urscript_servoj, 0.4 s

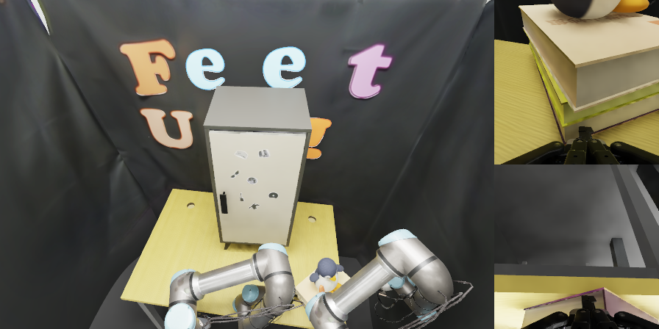R joints 33 -48 118 -112 -66 -160, 370 -449 27, -3 78 -62, -100 -5 0, 0. L joints 16 -21 131 -255 -87 -182, 288 -157 24, 27 -77 -58, -94 -33 0, 0. Camera -285 6 1500, 72 11 -68, 15 -99 -1
servoj([0.5783, -0.8433, 2.0513, -1.9499, -1.1599, -2.7942]) # right
rq_move(255) # right
servoj([0.2751, -0.3628, 2.2877, -4.4500, -1.5186, -3.1791]) # left
rq_move(255) # left

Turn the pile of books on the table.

servoj([0.5023, -0.8665, 2.1271, -2.0066, -1.1387, -2.7704]) # right
rq_move(254) # right
servoj([0.3714, -0.3778, 2.2502, -4.4056, -1.6445, -3.0850]) # left
